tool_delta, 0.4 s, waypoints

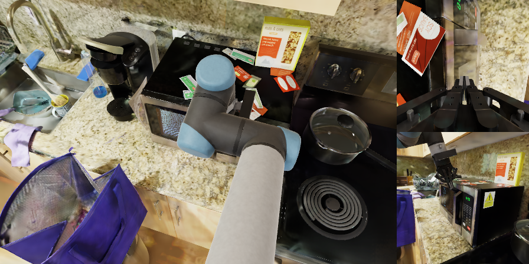R 73 595 474, 14 94 31, -28 34 -90, 1. Camera 871, 0 80 60, 100 0 0

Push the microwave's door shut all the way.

R502541448500500500540
